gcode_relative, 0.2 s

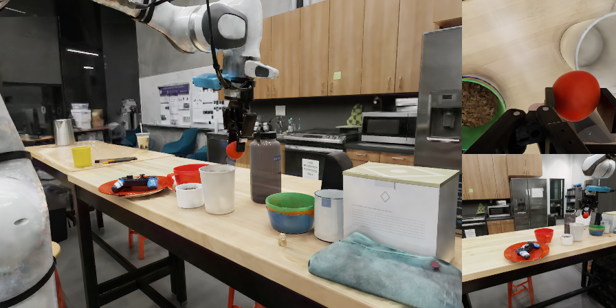R 480 -101 184, 4 13 -99, 55 82 13, 44. Camera -180 -481 282, 85 51 -15, 51 -86 -4

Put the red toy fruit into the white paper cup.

G91 G1 X4.0 Y17.7 Z-0.4 A-1.4 B0.5 C0.9 S3.8
